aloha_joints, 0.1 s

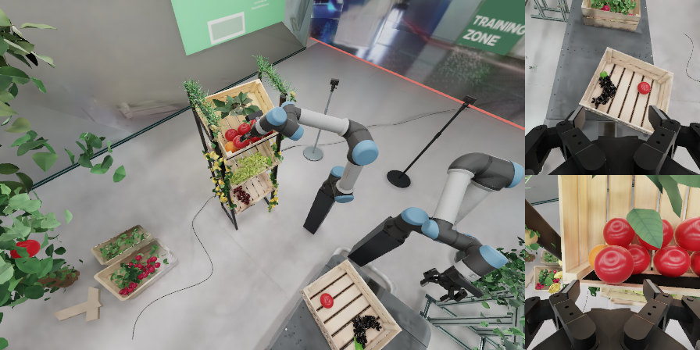R joints -228 -85 68 -107 -113 42, 447 -691 851, 5 -64 -77, -99 8 -13, 85. L joints -169 -113 136 -147 -102 3, 390 407 541, 56 -11 -82, 3 -99 15, 85. Camera 988 -97 1559, -45 -41 -79, -67 74 0
[-2.953, -1.964, 2.376, -2.561, -1.779, 0.044, 1.00, -3.983, -1.476, 1.193, -1.875, -1.969, 0.737, 1.00]

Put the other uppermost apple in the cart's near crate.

[-2.953, -1.964, 2.376, -2.561, -1.779, 0.044, 1.00, -3.988, -1.470, 1.183, -1.872, -1.963, 0.732, 1.00]
